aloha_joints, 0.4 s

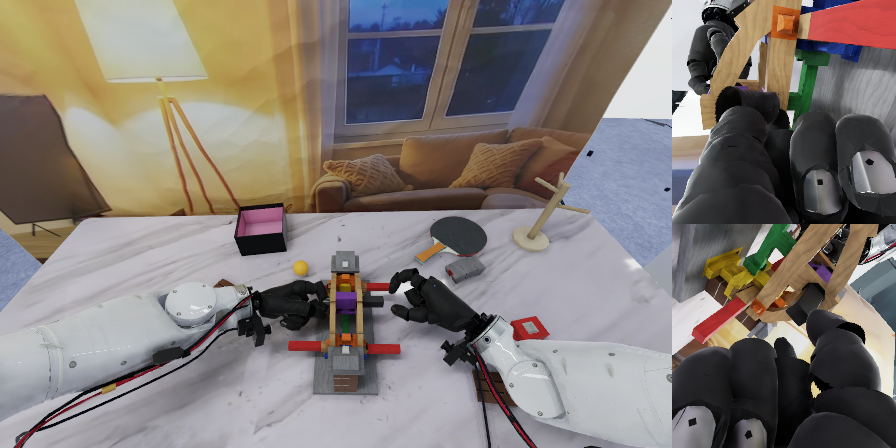R joints -27 -46 -36 -75 14 -41 -58, 462 -113 130, 2 97 -25, -100 2 1, 24, tips -55 -113 190, -44 -146 200, -50 -116 104, -25 -109 113, -14 -106 107. L joints 34 -55 12 -62 -66 -21 -20, 464 18 100, -23 -97 11, 64 -24 -73, 0, tips -10 132 200, -4 126 193, -23 116 122, -2 109 119, 11 106 112. Camera 164 -9 619, 72 1 -69, 0 -100 -2
[0.588, -0.960, 0.211, -1.087, -1.154, -0.372, -0.350, 0.00, -0.010, 0.132, 0.200, -0.004, 0.126, 0.193, -0.023, 0.116, 0.122, -0.002, 0.109, 0.119, 0.011, 0.106, 0.112, -0.479, -0.795, -0.632, -1.307, 0.247, -0.712, -1.020, 0.26, -0.055, -0.113, 0.190, -0.044, -0.146, 0.200, -0.050, -0.116, 0.104, -0.025, -0.109, 0.113, -0.014, -0.106, 0.107]

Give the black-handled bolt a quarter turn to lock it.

[0.588, -0.960, 0.211, -1.087, -1.154, -0.372, -0.350, 0.00, -0.010, 0.132, 0.200, -0.004, 0.126, 0.193, -0.023, 0.116, 0.122, -0.002, 0.109, 0.119, 0.011, 0.106, 0.111, -0.474, -0.801, -0.635, -1.311, 0.295, -0.713, -0.970, 0.29, -0.055, -0.114, 0.190, -0.044, -0.146, 0.200, -0.050, -0.116, 0.104, -0.025, -0.109, 0.113, -0.014, -0.106, 0.107]
